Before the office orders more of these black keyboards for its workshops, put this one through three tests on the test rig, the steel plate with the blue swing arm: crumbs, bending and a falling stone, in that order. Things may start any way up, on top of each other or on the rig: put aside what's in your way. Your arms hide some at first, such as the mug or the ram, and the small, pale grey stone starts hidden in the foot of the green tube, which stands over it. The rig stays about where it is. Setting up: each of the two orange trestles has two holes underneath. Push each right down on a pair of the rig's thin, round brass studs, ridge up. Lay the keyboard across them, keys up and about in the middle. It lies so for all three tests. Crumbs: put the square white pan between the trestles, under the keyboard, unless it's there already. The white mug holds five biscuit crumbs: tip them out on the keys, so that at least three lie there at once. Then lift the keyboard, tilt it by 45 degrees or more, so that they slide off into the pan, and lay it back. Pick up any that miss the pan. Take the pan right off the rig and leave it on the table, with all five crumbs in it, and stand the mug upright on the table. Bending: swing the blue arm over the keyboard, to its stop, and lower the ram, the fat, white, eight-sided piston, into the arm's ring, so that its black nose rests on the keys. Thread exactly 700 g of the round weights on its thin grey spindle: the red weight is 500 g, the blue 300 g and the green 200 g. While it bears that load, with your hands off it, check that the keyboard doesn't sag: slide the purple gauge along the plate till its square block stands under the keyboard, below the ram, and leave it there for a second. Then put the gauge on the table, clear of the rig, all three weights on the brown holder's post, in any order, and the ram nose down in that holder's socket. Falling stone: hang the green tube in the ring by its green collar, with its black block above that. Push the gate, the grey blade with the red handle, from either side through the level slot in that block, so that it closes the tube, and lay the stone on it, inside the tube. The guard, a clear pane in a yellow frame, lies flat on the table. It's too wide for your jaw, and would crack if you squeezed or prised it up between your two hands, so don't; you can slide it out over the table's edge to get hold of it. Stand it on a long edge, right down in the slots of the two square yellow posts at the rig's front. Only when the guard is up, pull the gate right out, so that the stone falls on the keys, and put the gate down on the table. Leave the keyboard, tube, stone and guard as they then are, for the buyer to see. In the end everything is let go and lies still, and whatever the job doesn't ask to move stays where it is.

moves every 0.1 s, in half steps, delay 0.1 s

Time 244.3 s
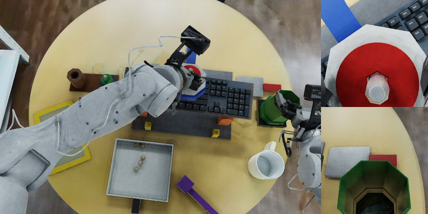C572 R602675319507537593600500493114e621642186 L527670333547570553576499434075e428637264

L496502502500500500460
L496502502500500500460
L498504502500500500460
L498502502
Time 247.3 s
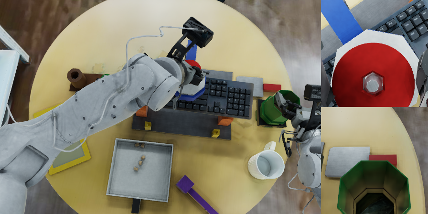C572 R602675319507537593600500493114e621642186 L527662334547571552575499434072e429634266

L506470501
L506470501
L506470503
L506470501
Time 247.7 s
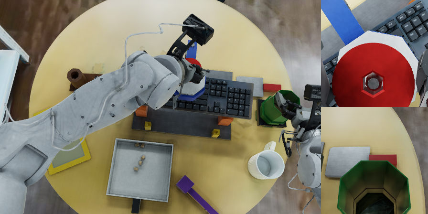C572 R602675319507537593600500493114e621642186 L526659334546571552576499435072e429632266

L506470501
L506470501
L506476501
L508482499
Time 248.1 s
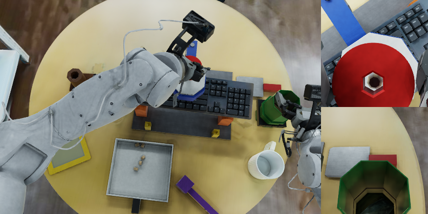C572 R602675319507537593600500493114e621642186 L526657334546571553576499435072e429631267

L508486499
L508486499
L508486499
L508486499
L506488499
L504492500
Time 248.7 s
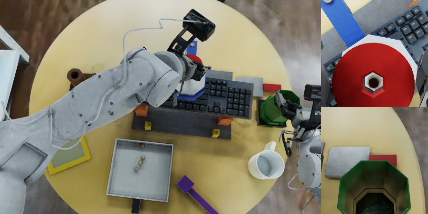C572 R602675319507537593600500493114e621642186 L527656334547571553576499434072e429631267

L502496500
hold
hold
L498472500
L494444501
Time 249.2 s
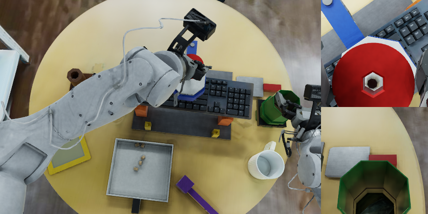C572 R602675319507537593600500493114e621642186 L527654334547571552575499434072e428630267

L467452511
L438482520
L422504524
L427520519
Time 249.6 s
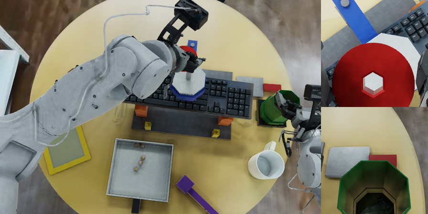C572 R602675319507537593600500493114e621642186 L518648337548570553575499434072e423628267

L433534516
L433544514
L437550514498500502490
L441554514
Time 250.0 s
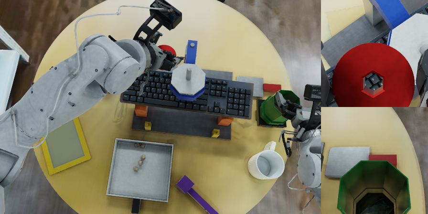C572 R602675319507537593600500493114e621642186 L507653339548570553575499434072e415630263

L441558514
L461538508
L461538508
L455544510500502500490
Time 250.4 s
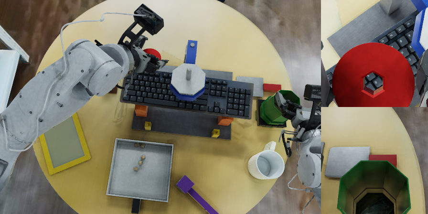C572 R602675319507537593600500493114e621642186 L499661342548570553575499434072e408633259

L439560514
L459540510
L463538508
L455544510
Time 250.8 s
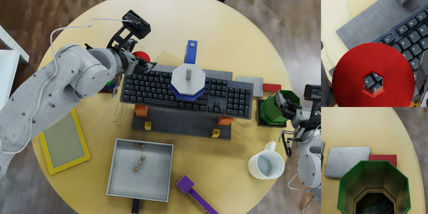C572 R602675319507537593600500493114e621642186 L491669344549569553574499432072e404634255

L437560514
L459540508
L460538506
L455544510500502500490
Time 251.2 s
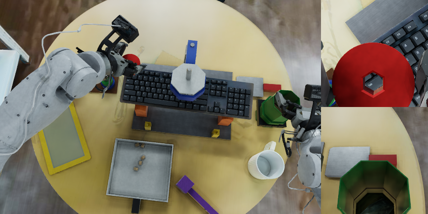C572 R602675319507537593600500493114e621642186 L483677346549569553574499432072e401635252

L435558514
L457540508
L460540506
L455546508
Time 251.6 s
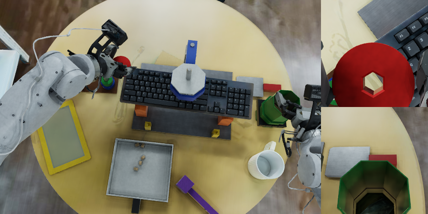C572 R602675319507537593600500493114e621642186 L475684348550569553573499432072e398636250

L437560512
L456542506e497512488
L462540504e499512490
L462540506500502500490
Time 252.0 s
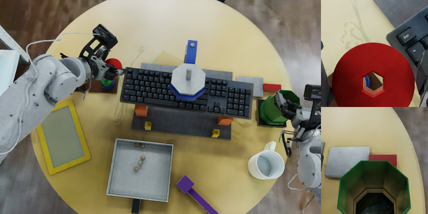C572 R602675319507537593600500493114e621642186 L466692350549569552573499432072e398637249

L453546509
L458540506
L472526503
L484526500
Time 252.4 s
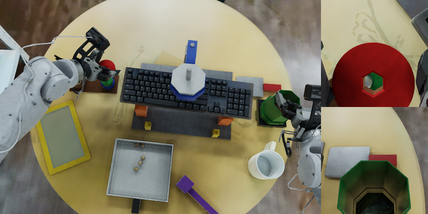C572 R602675319507537593600500493114e621642186 L459698352549570553573500432072e398638248

L488526499
L488528497
L490524497
L492522497
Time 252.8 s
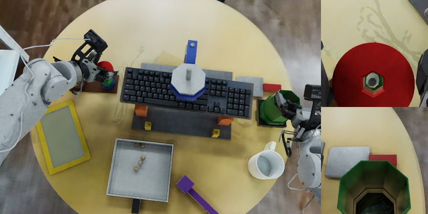C572 R602675319507537593600500493114e621642186 L457702353549569553573500432072e399639248

L492522497
L492522497
L492520497
L494514497
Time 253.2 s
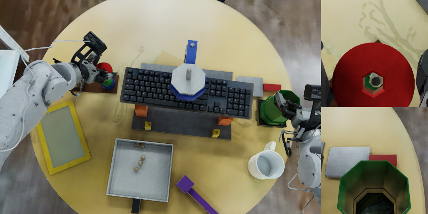C572 R602675319507537593600500493114e621642186 L457704353549570553573500432072e399639248

L496508496
L498506496
L498506496
L498506496
L498506496
L498506496
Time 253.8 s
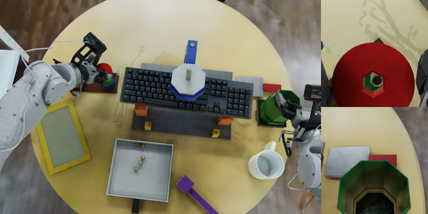C572 R602675319507537593600500493114e621642186 L456705353549570552573500432072e399639248

L498504498
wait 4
L504504496
L505508493
L503506494
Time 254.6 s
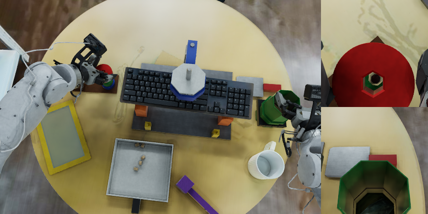C572 R602675319507537593600500493114e621642186 L457706352549570552573500432072e399640248

L502508498
L500512500
L500514500
L500514500
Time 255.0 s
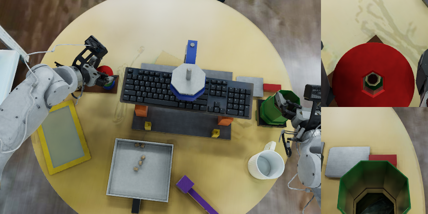C572 R602675319507537593600500493114e621642186 L456708352549570552573500432072e400640248

L502514500
L500512500
L502512498
L502516498
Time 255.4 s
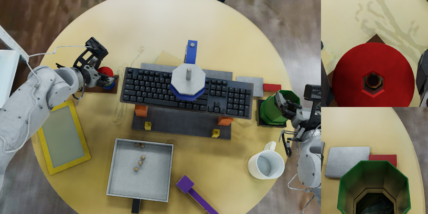C572 R602675319507537593600500493114e621642186 L456710352549570552573500432072e401641248

L502516498
L500514498
L500516498
L500514498
